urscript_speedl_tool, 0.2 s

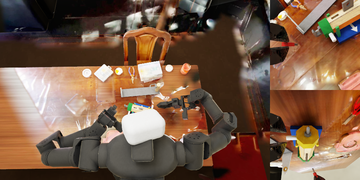R 180 1246 306, -88 48 -3, -48 -87 13, 21. L -160 1172 274, 5 88 47, -68 38 -63, 9. Camera 1325, 0 94 33, 100 0 0

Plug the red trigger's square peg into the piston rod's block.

speedl(in_tool([0.000, 0.000, 0.000, 0.00, 0.00, 0.00]), a=5) # right
rq_move(195) # right
speedl(in_tool([0.102, -0.141, -0.013, -0.19, 0.24, 1.24]), a=5) # left
rq_move(255) # left
